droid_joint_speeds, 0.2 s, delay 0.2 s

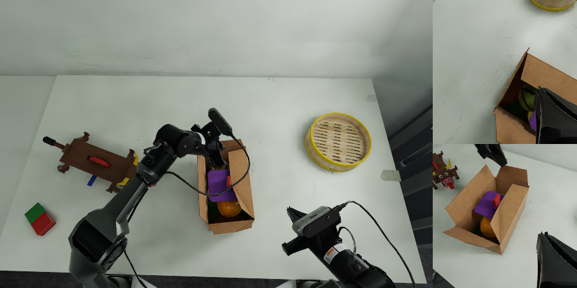R joints 27 38 -47 4 50 -5, 189 -191 283, 70 41 -58, 50 -86 -1, 0. L joints -34 109 -108 -13 62 24, 388 -15 223, 30 -46 -84, -82 -58 2, 0. Camera 62 -21 943, 42 2 -91, 2 -100 -2

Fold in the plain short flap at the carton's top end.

[-0.02, 0.00, 0.01, 0.02, 0.00, -0.02, 1.00, 0.05, 0.31, -0.30, -0.08, -0.06, 0.16, 1.00]
